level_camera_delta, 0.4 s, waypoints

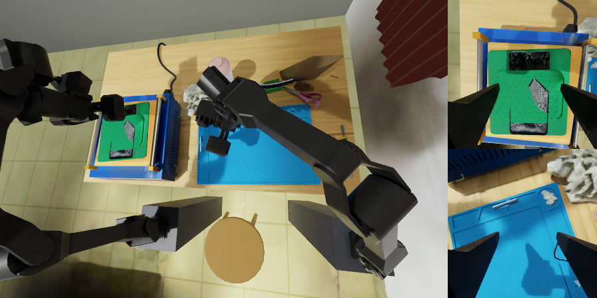R -109 528 184, -43 90 5, 28 8 96, 80. L -412 412 205, -5 97 25, 100 5 3, 85. Camera 601, -18 96 22, 98 18 0

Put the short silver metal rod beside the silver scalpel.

R422529475508468505500 L500500500
